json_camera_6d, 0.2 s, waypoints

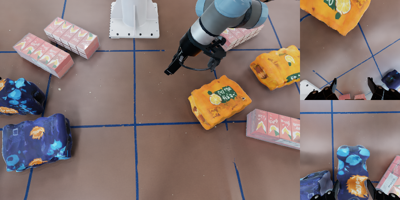R -560 -42 693, -3 43 90, -4 -90 43, 78. L 78 -127 717, -42 38 82, -44 71 -55, 88. Camera 791, 5 -42 -90
{"right": {"position": [-0.560, -0.042, 0.693], "rotation": [-0.999, 0.024, -0.048, -0.042, -0.903, 0.429], "gripper": 0.078}, "left": {"position": [0.078, -0.127, 0.717], "rotation": [0.795, 0.592, 0.131, -0.438, 0.711, -0.550], "gripper": 0.088}}

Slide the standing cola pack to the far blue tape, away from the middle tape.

{"right": {"position": [-0.594, -0.036, 0.693], "rotation": [-0.999, 0.009, -0.053, -0.030, -0.907, 0.420], "gripper": 0.066}, "left": {"position": [0.078, -0.127, 0.717], "rotation": [0.795, 0.593, 0.129, -0.439, 0.709, -0.551], "gripper": 0.087}}
